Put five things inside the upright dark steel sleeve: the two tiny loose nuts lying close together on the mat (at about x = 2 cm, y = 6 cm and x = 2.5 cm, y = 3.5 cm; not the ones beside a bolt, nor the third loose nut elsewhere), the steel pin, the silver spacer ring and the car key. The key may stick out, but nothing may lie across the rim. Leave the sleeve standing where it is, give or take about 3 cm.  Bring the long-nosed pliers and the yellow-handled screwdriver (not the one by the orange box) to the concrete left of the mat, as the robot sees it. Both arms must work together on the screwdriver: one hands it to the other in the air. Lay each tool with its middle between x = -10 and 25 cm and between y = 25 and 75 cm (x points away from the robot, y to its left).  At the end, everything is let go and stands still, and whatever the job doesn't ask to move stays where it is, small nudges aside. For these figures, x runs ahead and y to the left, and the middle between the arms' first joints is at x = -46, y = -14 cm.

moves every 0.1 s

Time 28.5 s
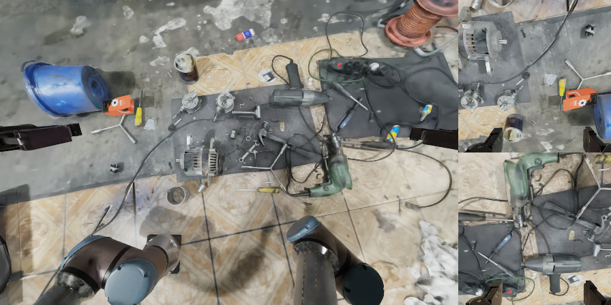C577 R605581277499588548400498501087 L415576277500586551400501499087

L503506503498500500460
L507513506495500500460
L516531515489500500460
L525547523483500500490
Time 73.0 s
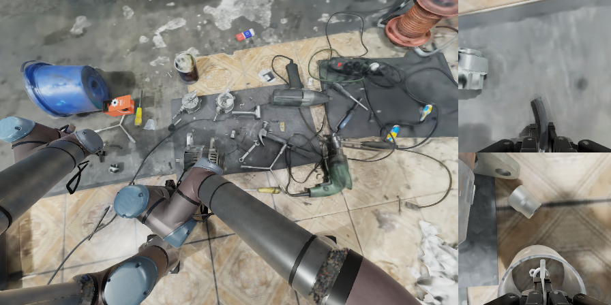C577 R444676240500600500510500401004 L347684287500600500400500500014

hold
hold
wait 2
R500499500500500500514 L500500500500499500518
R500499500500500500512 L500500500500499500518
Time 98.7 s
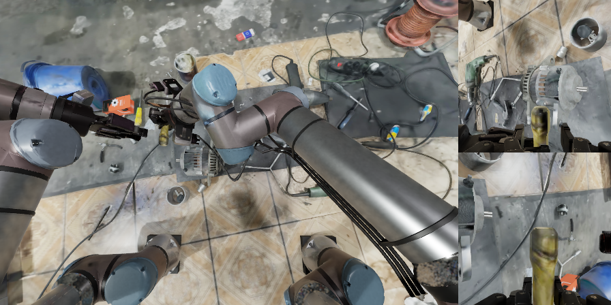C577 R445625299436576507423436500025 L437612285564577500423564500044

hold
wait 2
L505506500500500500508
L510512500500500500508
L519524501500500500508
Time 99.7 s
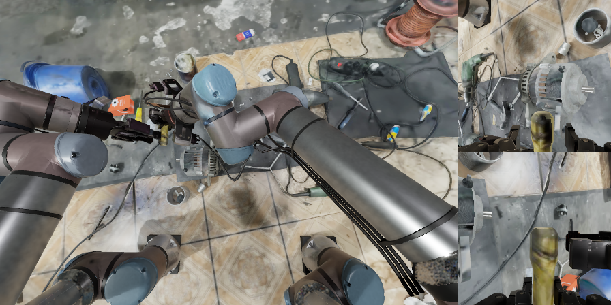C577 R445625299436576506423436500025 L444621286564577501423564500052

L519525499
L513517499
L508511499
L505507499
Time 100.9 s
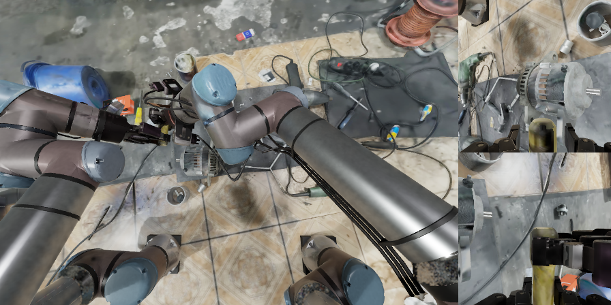C577 R445625299436576507423436500025 L448626286564577500423564500052

L500500499500500500460
L500500499500500500460
L500499500
L500499500500500500460
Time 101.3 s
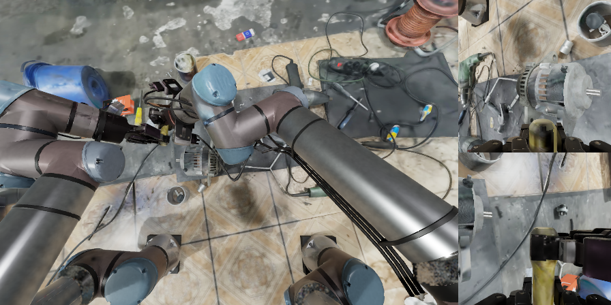C577 R445625299436576507423436500025 L448626285564577500423564500031

L499499500500500500469
L499499500500500500470
L499499500500500500470
R500500500500500500525 L499499500500500500470
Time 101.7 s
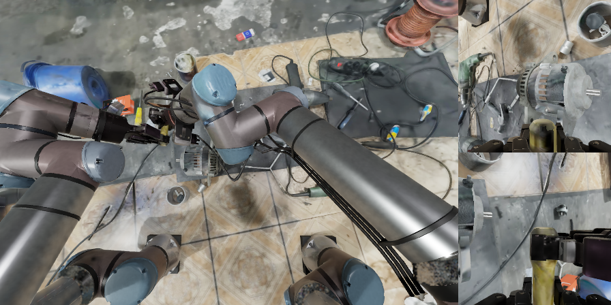C577 R445625299436576506423436500025 L448626285564577500423564500030

R500500499500500500525
R500500500500500500525
R500500500500500500525
R505494500500500500520
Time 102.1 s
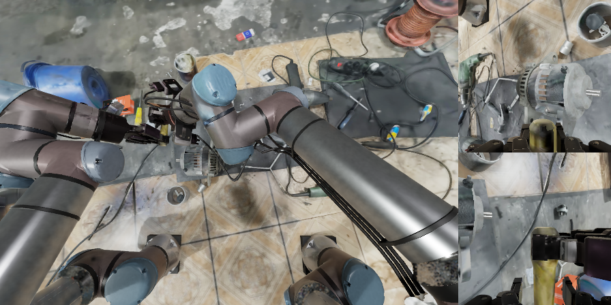C577 R445625299436576506423436500047 L447626285564577500423564500030

R510487499
R527473498500500497500 L493504499501502502490
R542460496500500495500 L486509498501504505490
R562460496500500484500 L466522495502509511490
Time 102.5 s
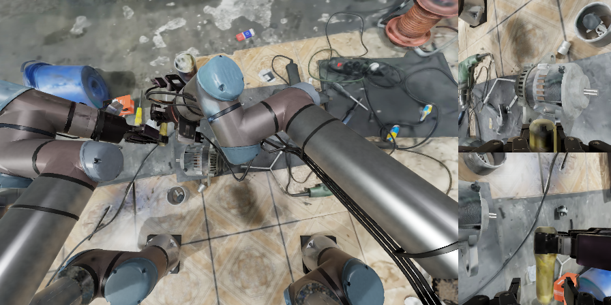C577 R449621299437577507423436500050 L447626285564577500423564501030

R577464496501500473500 L448533492503514517490
R579472497501500467500 L431543489504519522490
R577479497501500465500 L420550486505522526490
R563485498500499470500 L413553485505524528490
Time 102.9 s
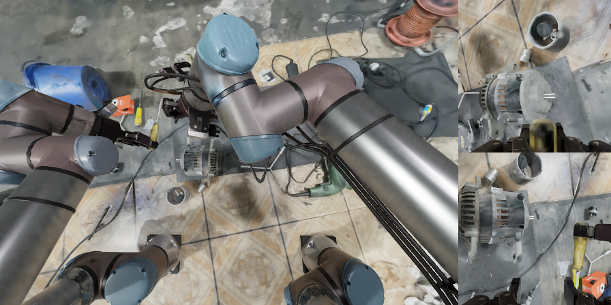C577 R468613298458590507409458500050 L431636283549587495414549515030

R549489498500499476500 L409555484505525529490
R531493498500499484500 L407556484505526529490
R518495499500499491500 L406557483504526529490
R509497499500500495500 L407557484505526529490
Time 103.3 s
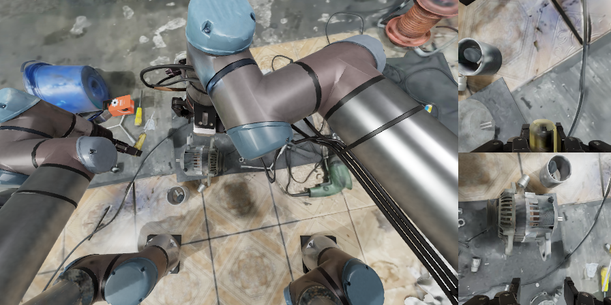C577 R478611298473596507404473500050 L409649280525597492410526536030

R504498499 L408557484505525529490
R501498499 L422561486504521525490
L435566488503518521490
L456567492502512514490
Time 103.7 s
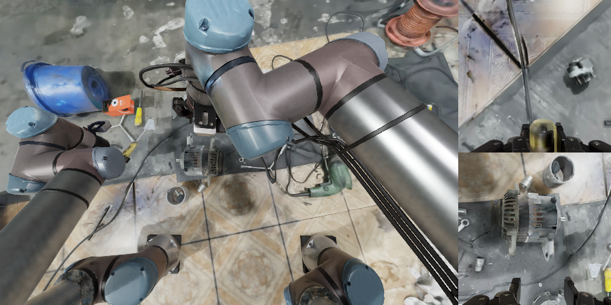C577 R478611298474596507403474500050 L391661277504600494415507552030

L473567494501508509490
L485557496500504505490
L493547497500502502490
L497535497
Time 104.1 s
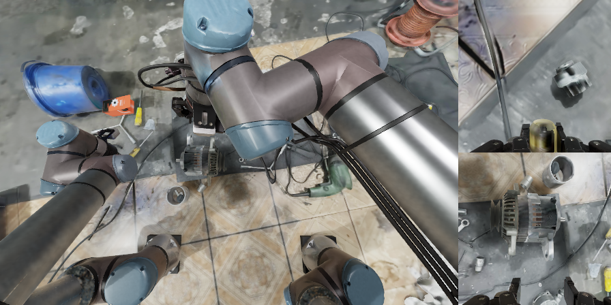C577 R478611297474596507403474500050 L384677277496600495418500557030

L499526498
L499518498
L500511498
L500507498
